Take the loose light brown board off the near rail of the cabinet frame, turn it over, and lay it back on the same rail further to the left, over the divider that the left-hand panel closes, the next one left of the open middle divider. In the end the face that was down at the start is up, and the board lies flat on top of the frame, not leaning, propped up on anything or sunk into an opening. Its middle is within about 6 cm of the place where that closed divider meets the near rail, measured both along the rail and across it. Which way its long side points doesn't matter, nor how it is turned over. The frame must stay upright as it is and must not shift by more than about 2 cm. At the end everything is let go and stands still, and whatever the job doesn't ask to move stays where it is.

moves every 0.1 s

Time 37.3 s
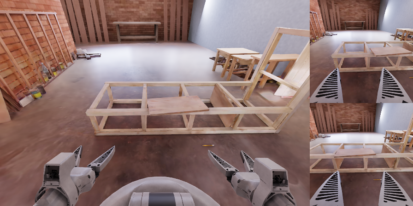C535 R570614327500537593600501499119e548560168 L442610330502536593600500498119e437557167 E500536

B505501506 E499498
B510503510
B514504514
B518505516
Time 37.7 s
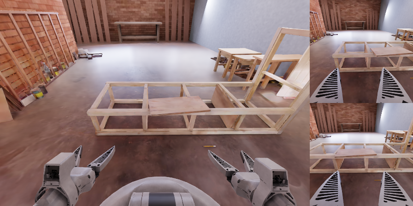C535 R570613326499537593600501501119e551559166 L442608327500536593600500500119e440556164 E500536

B520506517
B521506518
B521507518
B521507518
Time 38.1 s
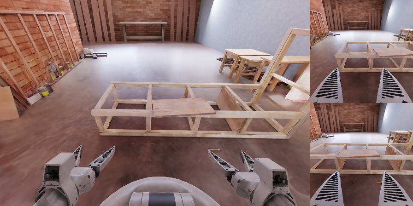C534 R571613326501537593600501498119e548559166 L443609330503536593600500497119e436556167 E500536

B521507518
B521507518
B521507518
B521507517
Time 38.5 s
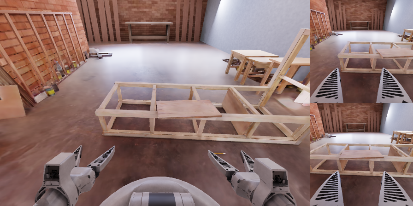C535 R571614326500537593600501500119e551560166 L444609328501536593600500499119e439557165 E500536

B521507517
B521506518
B521506518
B521506518
